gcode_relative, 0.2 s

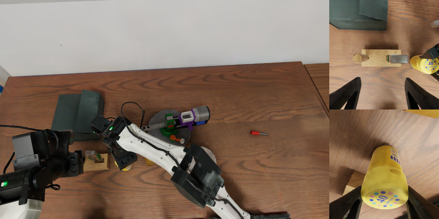R 251 149 86, -12 17 -98, -85 -53 1, 53. L 232 278 208, 45 -1 -89, 1 -100 2, 57. Camera 55 -3 819, 48 -3 -88, -6 -100 -1

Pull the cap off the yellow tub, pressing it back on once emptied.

T1 G91 G1 X0.2 Y0.9 Z11.9 A0.7 B-0.6 C0.0 S43.1
T2 G91 G1 X0.0 Y0.0 Z0.0 A0.0 B0.0 C0.0 S56.5
